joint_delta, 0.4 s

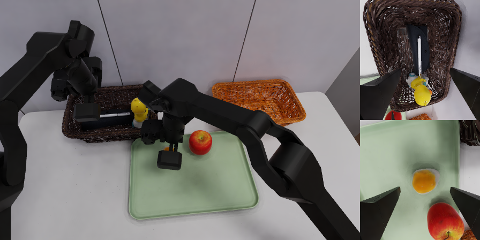R joints 41 149 132 -68 -3 -38, 383 16 73, 2 8 -100, 98 -19 0, 85. L joints -12 138 131 -67 -2 -101, 525 225 165, 28 -2 -96, 96 -1 28, 85. Camera 54 25 667, 59 -6 -80, -11 -99 0

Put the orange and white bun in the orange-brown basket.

R501528507514501501500 L500500500500500500501
